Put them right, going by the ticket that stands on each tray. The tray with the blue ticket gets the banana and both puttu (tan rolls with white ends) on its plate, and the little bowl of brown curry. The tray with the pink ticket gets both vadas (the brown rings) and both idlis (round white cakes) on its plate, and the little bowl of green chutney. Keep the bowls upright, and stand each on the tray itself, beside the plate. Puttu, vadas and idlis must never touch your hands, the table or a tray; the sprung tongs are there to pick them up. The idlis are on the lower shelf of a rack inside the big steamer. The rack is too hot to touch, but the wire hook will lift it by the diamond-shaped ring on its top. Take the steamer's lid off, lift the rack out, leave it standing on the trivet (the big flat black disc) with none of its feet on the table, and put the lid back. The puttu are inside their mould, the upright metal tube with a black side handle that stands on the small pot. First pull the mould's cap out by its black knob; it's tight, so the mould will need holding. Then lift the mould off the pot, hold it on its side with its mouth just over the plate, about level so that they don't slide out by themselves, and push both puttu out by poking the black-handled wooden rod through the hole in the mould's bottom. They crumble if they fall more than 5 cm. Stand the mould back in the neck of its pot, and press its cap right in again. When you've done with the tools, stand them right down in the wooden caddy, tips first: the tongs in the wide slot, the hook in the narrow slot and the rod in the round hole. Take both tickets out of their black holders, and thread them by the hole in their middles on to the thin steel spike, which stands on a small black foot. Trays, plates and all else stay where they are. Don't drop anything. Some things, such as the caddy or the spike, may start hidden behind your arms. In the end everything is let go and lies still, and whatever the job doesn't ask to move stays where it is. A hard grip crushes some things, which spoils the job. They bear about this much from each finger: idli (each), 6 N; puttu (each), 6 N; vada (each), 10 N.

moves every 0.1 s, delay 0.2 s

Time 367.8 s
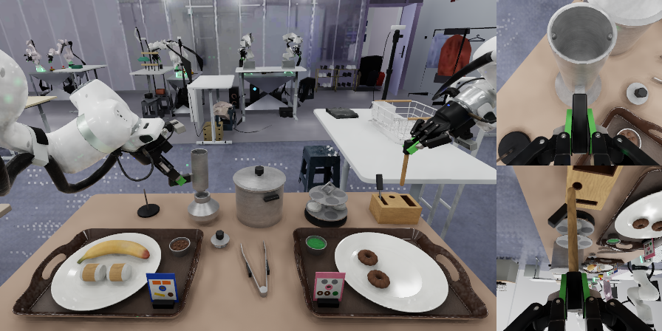C525 R622583442430571501502503400019e627538331 L447598430548582530554500416019e398506300

R503504499
R503501498
R503501497
R503502497
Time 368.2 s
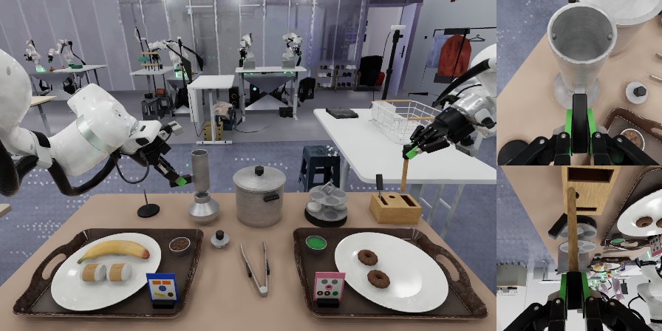C525 R622584442430571501498500400019e628540332 L447598430550582529551500414019e398506302

R502502498
R501501499
R501501499
hold
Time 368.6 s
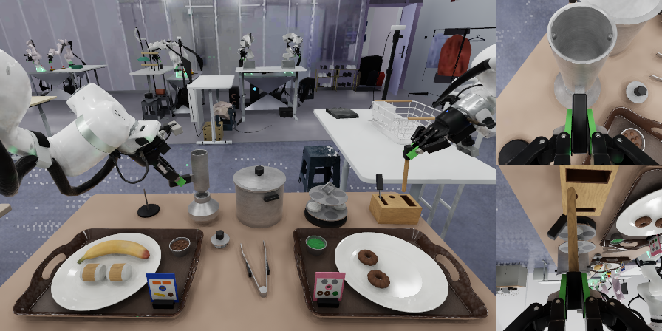C525 R622585442430571501498499400019e628540332 L447598430550582529551500414019e398506302

hold
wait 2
R496500500500500503490 L500502500501500499490
R492501500500500507490 L500503500
R488504500500501511490 L499507499501499499490
